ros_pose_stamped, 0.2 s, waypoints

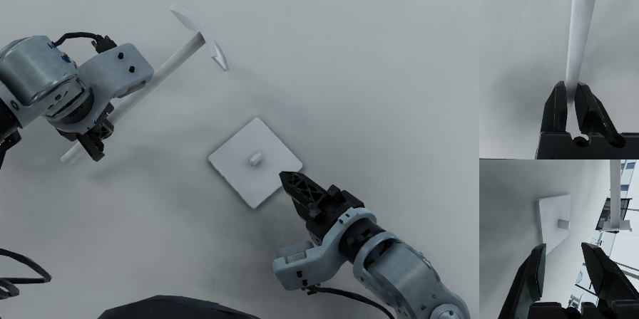R 277 -18 55, 46 71 -54, 30 45 84, 39. L 286 228 54, 8 -5 -100, -58 -82 0, 10. Camera 116 4 691, 27 8 -96, 27 -96 0
right_pose: {position: {x: 0.2768, y: -0.0178, z: 0.0552}, orientation: {x: 0.253, y: 0.841, z: 0.460, w: 0.133}}
right_gripper: {position: 0.0393}
left_pose: {position: {x: 0.2857, y: 0.2279, z: 0.0541}, orientation: {x: 0.952, y: -0.303, z: 0.044, w: 0.012}}
left_gripper: {position: 0.0099}

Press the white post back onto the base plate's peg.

right_pose: {position: {x: 0.2770, y: -0.0177, z: 0.0551}, orientation: {x: 0.249, y: 0.840, z: 0.462, w: 0.137}}
right_gripper: {position: 0.0401}
left_pose: {position: {x: 0.2973, y: 0.1965, z: 0.0659}, orientation: {x: 0.939, y: -0.300, z: 0.158, w: 0.048}}
left_gripper: {position: 0.0000}
